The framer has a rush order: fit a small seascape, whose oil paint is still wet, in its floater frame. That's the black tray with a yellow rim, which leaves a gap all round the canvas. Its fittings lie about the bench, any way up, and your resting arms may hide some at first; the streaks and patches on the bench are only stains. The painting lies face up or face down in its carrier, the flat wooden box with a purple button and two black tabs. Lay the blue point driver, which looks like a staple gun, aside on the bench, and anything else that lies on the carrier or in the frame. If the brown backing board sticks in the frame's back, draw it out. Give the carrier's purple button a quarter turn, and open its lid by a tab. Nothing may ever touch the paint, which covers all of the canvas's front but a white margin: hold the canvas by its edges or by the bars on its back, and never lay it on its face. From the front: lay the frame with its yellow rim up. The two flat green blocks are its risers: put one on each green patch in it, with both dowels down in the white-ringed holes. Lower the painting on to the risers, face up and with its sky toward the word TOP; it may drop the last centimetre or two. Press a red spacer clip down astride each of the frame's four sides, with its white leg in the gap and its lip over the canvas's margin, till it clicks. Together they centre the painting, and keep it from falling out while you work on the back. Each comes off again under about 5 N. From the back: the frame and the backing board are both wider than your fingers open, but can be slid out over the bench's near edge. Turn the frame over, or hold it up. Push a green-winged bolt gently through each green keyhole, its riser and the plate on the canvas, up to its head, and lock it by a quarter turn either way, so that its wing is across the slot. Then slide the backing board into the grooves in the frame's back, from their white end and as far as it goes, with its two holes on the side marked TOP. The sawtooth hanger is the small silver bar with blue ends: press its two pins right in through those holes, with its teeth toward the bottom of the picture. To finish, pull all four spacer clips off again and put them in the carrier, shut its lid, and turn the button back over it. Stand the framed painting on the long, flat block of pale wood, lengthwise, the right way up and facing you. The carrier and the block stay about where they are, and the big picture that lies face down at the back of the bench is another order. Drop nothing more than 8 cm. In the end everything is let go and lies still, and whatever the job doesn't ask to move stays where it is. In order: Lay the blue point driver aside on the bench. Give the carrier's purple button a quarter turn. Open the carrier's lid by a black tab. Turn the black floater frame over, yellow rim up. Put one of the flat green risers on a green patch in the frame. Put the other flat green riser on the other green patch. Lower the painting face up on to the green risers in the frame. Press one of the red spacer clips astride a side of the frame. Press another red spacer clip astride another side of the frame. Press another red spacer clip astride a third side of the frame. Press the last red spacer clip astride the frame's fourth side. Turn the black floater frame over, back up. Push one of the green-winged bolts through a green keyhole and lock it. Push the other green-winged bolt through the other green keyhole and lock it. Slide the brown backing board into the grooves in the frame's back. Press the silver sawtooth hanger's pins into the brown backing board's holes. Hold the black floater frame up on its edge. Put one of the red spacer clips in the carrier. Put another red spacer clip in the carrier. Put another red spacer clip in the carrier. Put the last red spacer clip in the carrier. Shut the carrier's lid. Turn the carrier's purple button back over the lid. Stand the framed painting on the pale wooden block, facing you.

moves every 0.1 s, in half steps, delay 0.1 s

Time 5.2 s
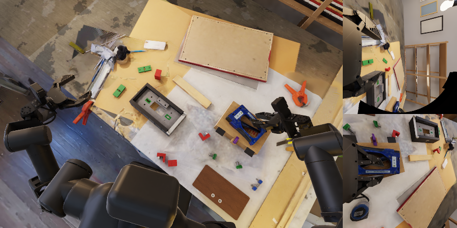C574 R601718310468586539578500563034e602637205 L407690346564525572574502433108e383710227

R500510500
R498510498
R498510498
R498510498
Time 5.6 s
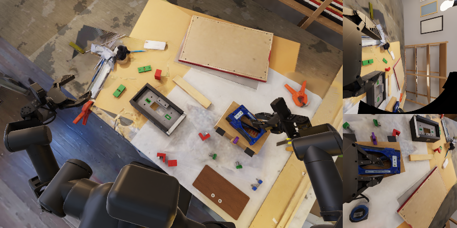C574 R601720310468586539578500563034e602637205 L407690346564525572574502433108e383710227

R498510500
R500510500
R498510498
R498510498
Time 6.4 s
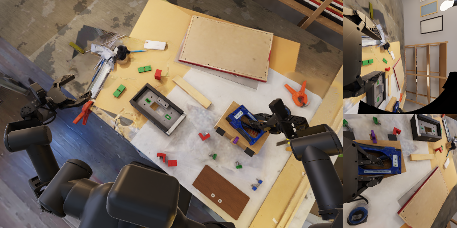C574 R601722311468586539577500563034e602638206 L407690346564525572574502433108e383710227

R500504498500500500466
R500502500500500500477
R500502498500500500482
R500502498500500500481
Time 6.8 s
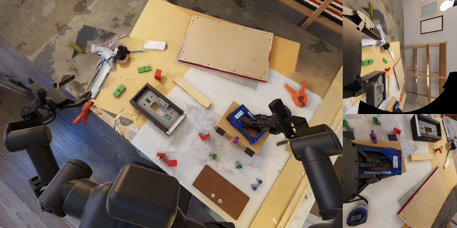C574 R600722311468586539577500563020e602638206 L407690346564525572574502433108e383710227

R500502498500500500481
R500502498
R502502498
R500502498
R500502500
R500472500
R500442498
R500448506
R499470514
R498488508
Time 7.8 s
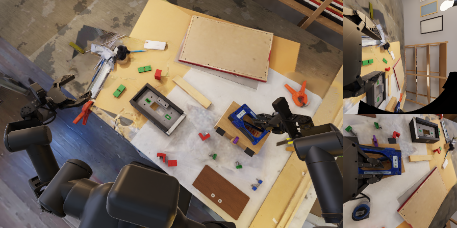C574 R601717309468587538578501563020e602636205 L407690346564525572574502433108e383710227

R498490506
R498490506
R498490506
R498490506
R498490506
R501488512502502500490e500498502
R511486525506508498490e500498508
R524486541510516497490e497498516
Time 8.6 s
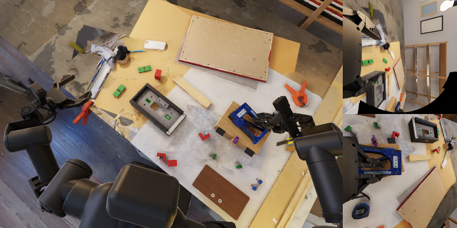C574 R602715312470586541579499561020e602636206 L407690346564525572574502433108e383710227

R537482556510522497490e496500526
R548478571514528497490e494504536
R555474581516534495490e494506540
R561476580514540497490e491508544
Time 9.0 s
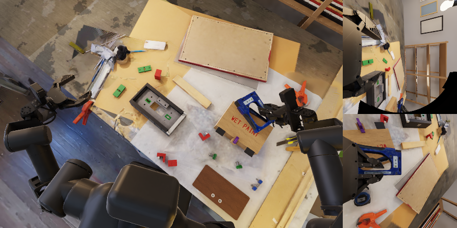C574 R612711326483582554590491543020e601637211 L407690346564525572574502433108e383710227

R559476580516542499490e489512547
R560484570514544499490e487516547
R561494558510548501490e485520549
R553504547508548504490e483524551
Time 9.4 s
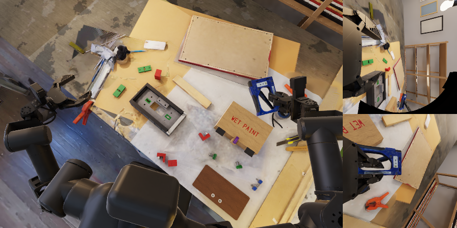C574 R626707340504576564599487509020e598640221 L407690346564525572574502433108e383710227

R542518535506546508490e483528549
R533532520499546510490e481530547
R524544505495544512490e479532545
R510552497493538514490e480534539
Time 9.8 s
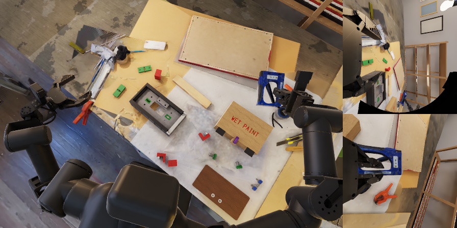C574 R634713344522577560596493474020e595645230 L407690346564525572574502433108e383710227

R503558484489534513490e480534535
R495560480489532513490e482530529
R487554479489526513490e483526523
R487548479489520511490e485524519
